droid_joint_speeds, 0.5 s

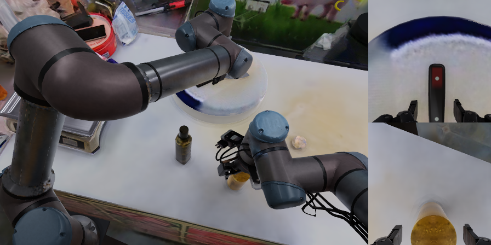R joints 110 -97 134 -126 -90 0, 293 -105 85, 0 0 -100, -34 94 0, 88. L joints 55 -54 76 -111 -90 13, 656 49 98, 0 0 -100, 74 68 0, 55. Camera 2 22 851, 49 10 -86, 22 -98 2

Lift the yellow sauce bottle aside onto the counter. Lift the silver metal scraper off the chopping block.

[0.00, 0.00, 0.01, -0.01, 0.00, 0.00, 0.73, 0.00, 0.00, 0.00, 0.00, 0.00, 0.00, 1.00]
